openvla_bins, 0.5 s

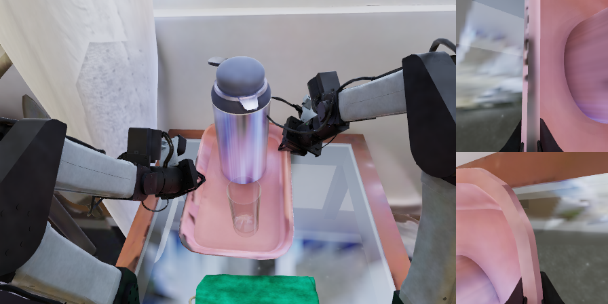R 146 -12 719, -42 30 86, 87 42 28, 8. L -71 67 670, 54 7 84, 80 -36 -49, 8. Camera 558, -6 -71 -70

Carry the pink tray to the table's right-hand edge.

129 128 128 127 128 128 0 129 128 127 127 128 129 0
